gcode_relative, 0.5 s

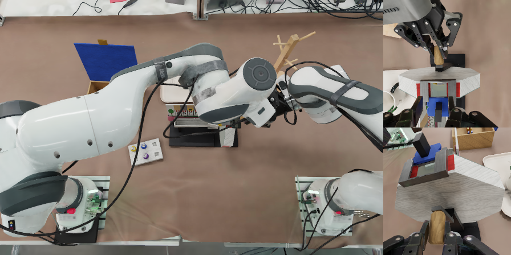R 282 -181 205, -12 67 -73, 98 -1 -17, 23. L 261 -102 316, 18 -2 -98, -98 2 -18, 38. Camera -43 27 1046, 32 1 -95, 0 -100 -1

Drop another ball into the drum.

T1 G91 G1 X0.0 Y0.0 Z0.0 A0.0 B0.0 C0.0 S0.3
T2 G91 G1 X-20.3 Y54.2 Z0.3 A0.0 B1.3 C0.1 S37.9
